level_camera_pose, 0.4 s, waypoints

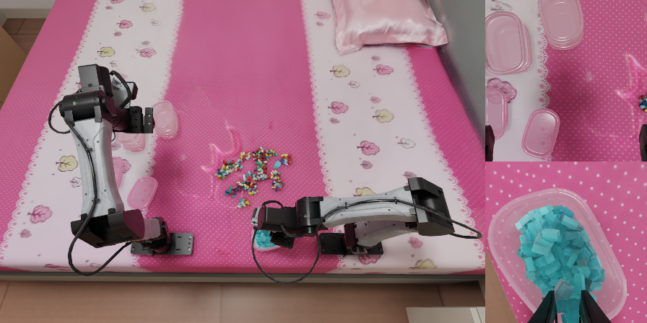R 100 879 206, -21 97 8, 29 -1 96, 18. L -309 648 459, 2 88 47, 100 -2 -1, 98. Camera 966, 0 89 46, 100 1 0
R525720301479597508529499596018 L423662365502588547600498499098

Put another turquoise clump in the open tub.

R523725301476597507528500596000
